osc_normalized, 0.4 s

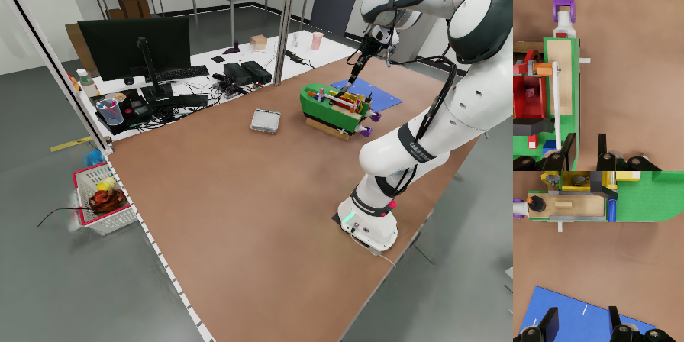R 467 -153 372, 6 2 -100, 97 24 6, 50. L 367 207 338, 9 5 -99, -26 96 2, 24. Camera -50 1170 752, 47 -48 -74, -66 -75 7

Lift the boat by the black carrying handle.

[-0.041, 0.271, -0.041, -0.005, 0.005, 0.011, -0.12, -0.047, 0.282, 0.025, -0.015, 0.045, -0.006, 0.46]
